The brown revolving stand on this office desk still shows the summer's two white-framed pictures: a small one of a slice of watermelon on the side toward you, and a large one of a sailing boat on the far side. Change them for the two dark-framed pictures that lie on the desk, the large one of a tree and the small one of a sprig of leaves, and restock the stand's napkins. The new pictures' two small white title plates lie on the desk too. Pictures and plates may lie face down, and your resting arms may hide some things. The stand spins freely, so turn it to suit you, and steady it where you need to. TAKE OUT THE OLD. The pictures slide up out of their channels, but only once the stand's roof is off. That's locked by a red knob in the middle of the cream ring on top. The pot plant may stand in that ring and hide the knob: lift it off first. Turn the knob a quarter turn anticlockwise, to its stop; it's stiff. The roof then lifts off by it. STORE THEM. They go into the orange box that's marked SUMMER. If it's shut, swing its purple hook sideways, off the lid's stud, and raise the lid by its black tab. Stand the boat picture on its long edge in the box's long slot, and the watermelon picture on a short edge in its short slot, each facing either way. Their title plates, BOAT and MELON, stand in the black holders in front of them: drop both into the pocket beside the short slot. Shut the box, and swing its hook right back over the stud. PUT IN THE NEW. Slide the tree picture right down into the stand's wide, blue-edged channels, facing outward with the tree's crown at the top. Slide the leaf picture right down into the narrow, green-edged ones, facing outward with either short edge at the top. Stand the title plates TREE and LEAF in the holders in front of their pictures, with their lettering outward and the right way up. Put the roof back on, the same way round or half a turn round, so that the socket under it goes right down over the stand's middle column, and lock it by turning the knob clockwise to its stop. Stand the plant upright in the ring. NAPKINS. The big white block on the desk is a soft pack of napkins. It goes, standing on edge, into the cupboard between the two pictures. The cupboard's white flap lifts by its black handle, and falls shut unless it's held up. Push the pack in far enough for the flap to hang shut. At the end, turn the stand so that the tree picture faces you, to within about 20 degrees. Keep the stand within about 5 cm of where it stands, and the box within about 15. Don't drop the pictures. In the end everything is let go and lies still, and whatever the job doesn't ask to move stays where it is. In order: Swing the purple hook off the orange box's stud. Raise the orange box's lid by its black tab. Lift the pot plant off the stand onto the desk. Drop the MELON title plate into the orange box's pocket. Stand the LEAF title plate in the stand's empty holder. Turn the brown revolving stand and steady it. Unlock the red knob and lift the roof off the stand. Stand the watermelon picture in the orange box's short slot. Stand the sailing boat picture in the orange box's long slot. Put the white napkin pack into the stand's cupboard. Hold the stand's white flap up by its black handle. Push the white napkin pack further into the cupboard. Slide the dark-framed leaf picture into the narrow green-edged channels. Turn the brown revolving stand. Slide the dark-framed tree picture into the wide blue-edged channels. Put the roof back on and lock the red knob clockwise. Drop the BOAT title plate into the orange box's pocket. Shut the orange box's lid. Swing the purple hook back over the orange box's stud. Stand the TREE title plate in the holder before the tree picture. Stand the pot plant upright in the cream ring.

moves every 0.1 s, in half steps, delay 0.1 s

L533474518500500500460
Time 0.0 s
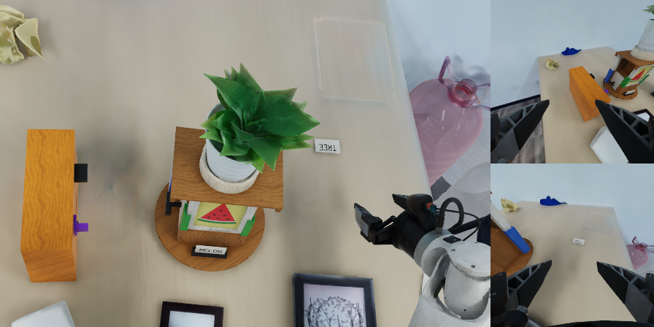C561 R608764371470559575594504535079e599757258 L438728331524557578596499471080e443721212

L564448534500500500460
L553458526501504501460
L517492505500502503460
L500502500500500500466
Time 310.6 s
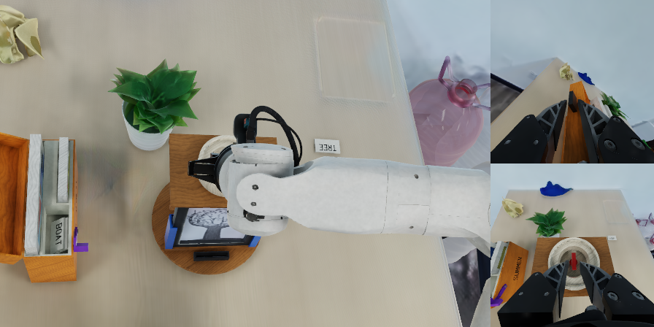C561 R533729366499583555600499503019e608657318 L429755366512528595578438508020e423689242

L500500511
L499500510
L499500510
L499500507
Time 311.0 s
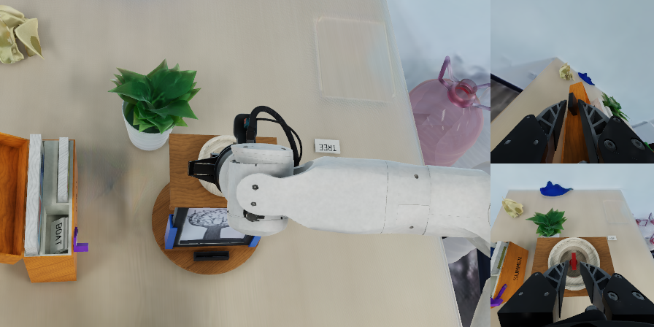C561 R533729366499583555600499503019e608657318 L429756368512528595578438508020e423689243

hold
hold
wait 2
L509482503500500517500
L516464504498500534500
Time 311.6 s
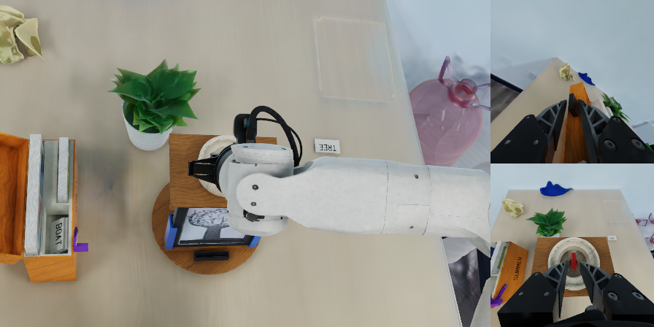C561 R533729366499583555600499503019e608657318 L429756368512528595578438508020e423689244

L524452504498500537500
L528452502499502535500
L534456502498502537500
L538462504498502537500
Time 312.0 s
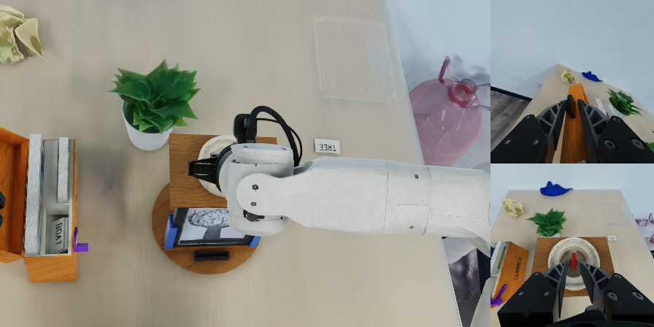C561 R533729366499583555600499503019e608657318 L433748369502533595593465510020e424688240

L543466505498502537500
L544470503498502537500
L543476505498502531500
L538484504498502526500
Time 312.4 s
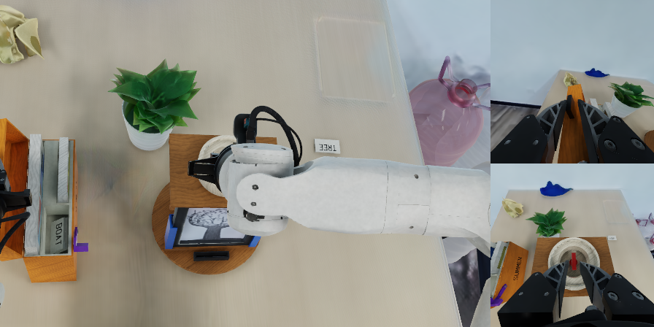C561 R533729366499583555600499503019e608657318 L440742369492534594599492511020e424688240

L535488504498502523500
L526492502497502514500
L526494502499502516500
L526496502499502521500
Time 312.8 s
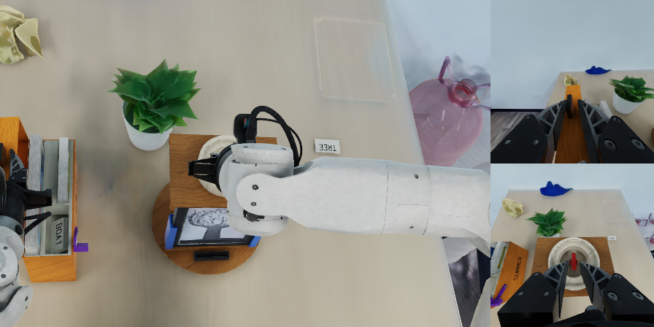C561 R533729366499583555600499503019e608657318 L445740370487534593599506511020e423688244

L537498502498502523500
L524500501496502516500
L527502501496502516500
L526500502498500523500
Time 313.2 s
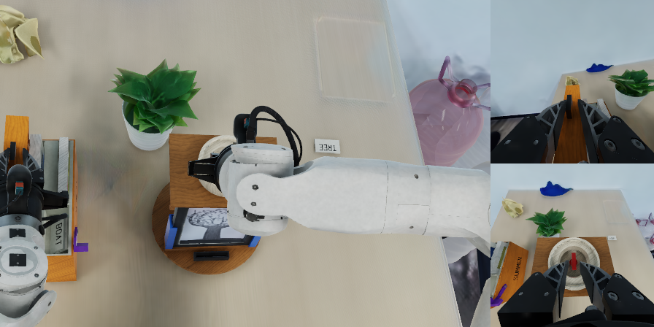C561 R533729366499583555600499503019e608657318 L449739370483534593597521511020e424689248

L537502502499502524500
L525504500497502514500
L524508501496502516500
L524508501498500523500
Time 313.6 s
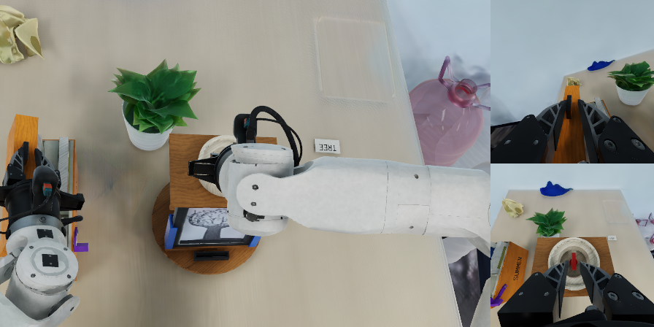C561 R533729366499583555600499503019e608657318 L454739371478532592593534510020e424690254

L534510502498502523500
L525510500497502514500
L523510500497502517500
L523512500498500523500
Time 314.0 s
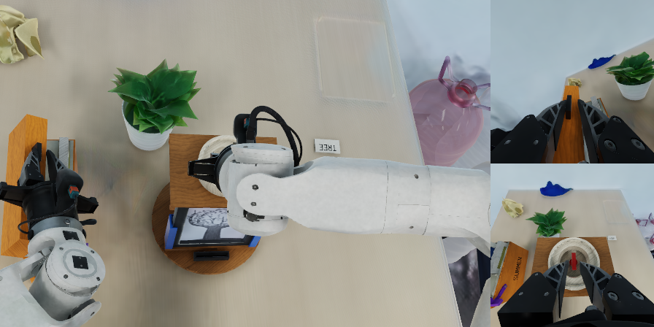C561 R533729366499583555600499503019e608657318 L459740371474530592588547510020e425692261

L528516502496502524500
L520512502496502516500
L518514501497500514500
L518516501499500521500
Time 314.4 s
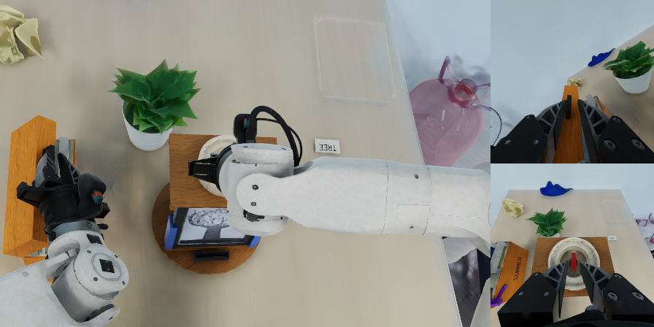C561 R533729366499583555600499503019e608657318 L463742372470527591580559508020e428694268

L525522500496502524500
L514516500497500517500
L516516501497500517500
L516518501498500520500e516528521
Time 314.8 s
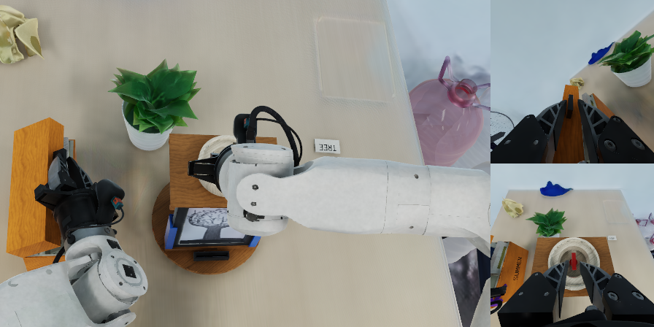C561 R533729366499583555600499503019e608657318 L467745372467524591571570508020e431697274

L518522501498502520500e516532518
L511520500497500517500
L511518500497500517500
L510516501499500516500
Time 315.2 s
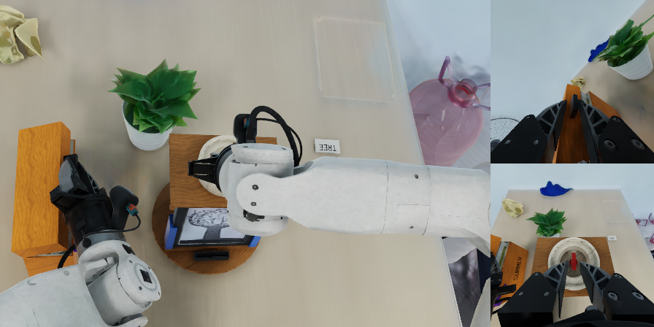C561 R533729366499583555600499503019e608657318 L470749372464521591561579506020e434701279

L508516500499500513500
L507514498499500513500
L506514500499500513500e508526500
L506512500497500511500e507530496
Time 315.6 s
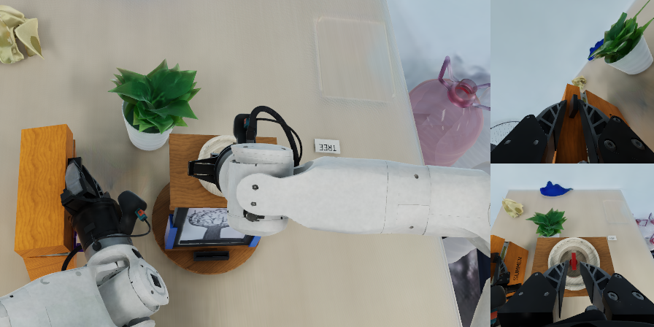C561 R533729366499583555600499503019e608657318 L471751373462518591553585506020e436704282

L504512499497500506500
L506510500500500506500
L503508500500500508500
L503510500497500509500
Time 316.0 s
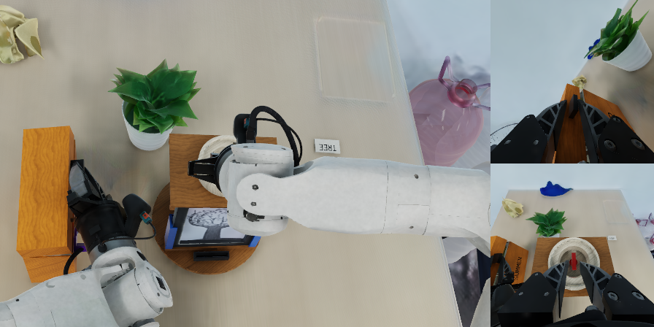C561 R533729366499583555600499503019e608657318 L472753373461516591548587505020e437708281

L503508500499500507500e504522493
L503508500500500508500e504526490
L501512499499500507500
L501512499499500507500
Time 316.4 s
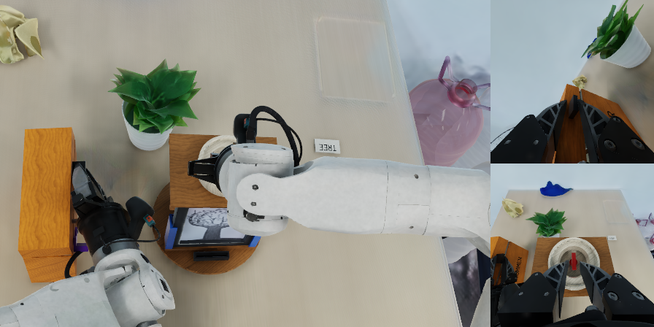C561 R533729366499583555600499503019e608657318 L473755373460515591544590504020e439711281

L503508500500500508500
L503510500499500510500
L503510500499500507500e506520494
L501506499500500506500e504522490
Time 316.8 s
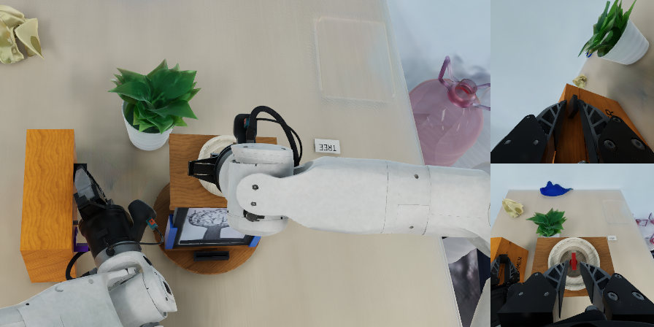C561 R533729366499583555600499503019e608657318 L473756373459513590539592504020e440712282

L500506497
hold
hold
hold
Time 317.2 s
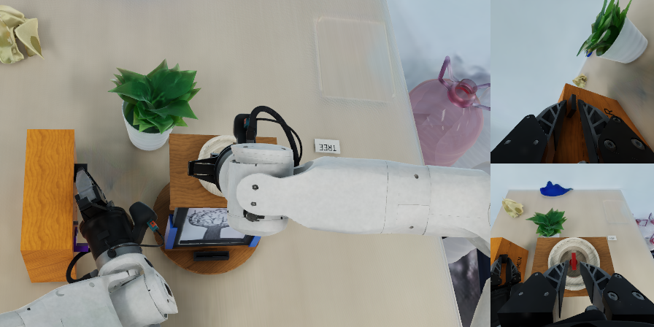C561 R533729366499583555600499503019e608657318 L474757373459513590537593504020e440715281

hold
L503498494
L507498487
L507498484
L505500486
L503500486e500516483
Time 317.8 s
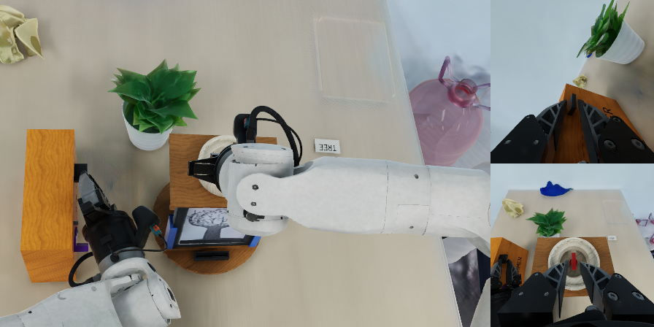C561 R533729366499583555600499503019e608657318 L475757371459512591537593504020e440716280

L501500487e500520480
L501504487497498497500
L501502490
L503498491
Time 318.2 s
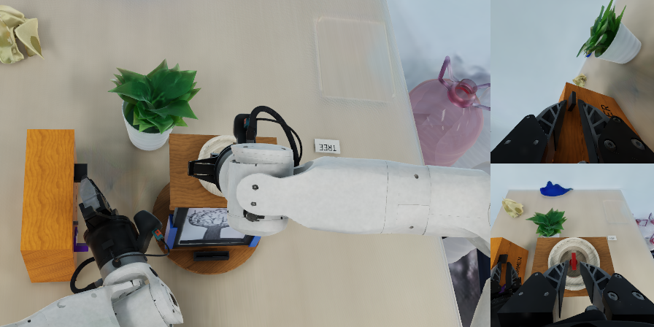C561 R533729366499583555600499503019e608657318 L476757369459513590537593504020e440718277

L501500490
L501500490e501516484
L501500490e501518482
L500502489500498497500
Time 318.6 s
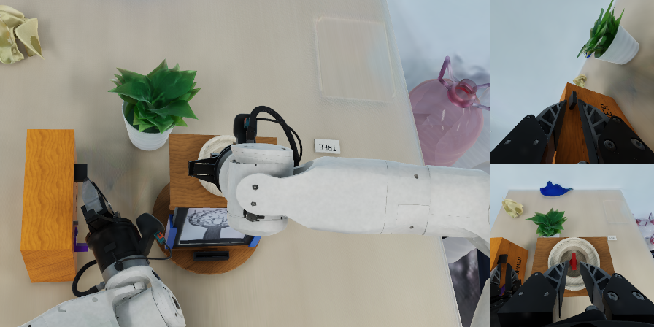C561 R533729366499583555600499503019e608657318 L477756367459513590537593504020e440720276

L501502490
L501500490
L504500490
L503500491e503516483
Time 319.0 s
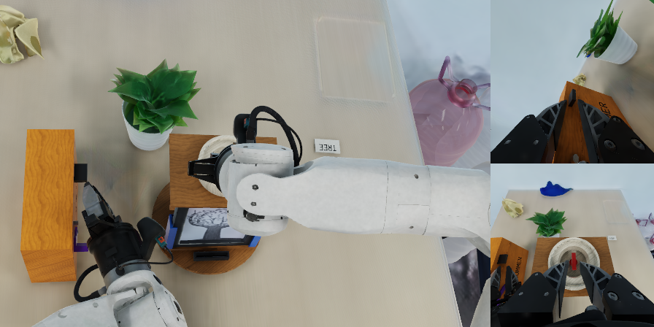C561 R533729366499583555600499503019e608657318 L477756365458513590538592504020e440721274

L500500494e501514484
L499504496
hold
hold
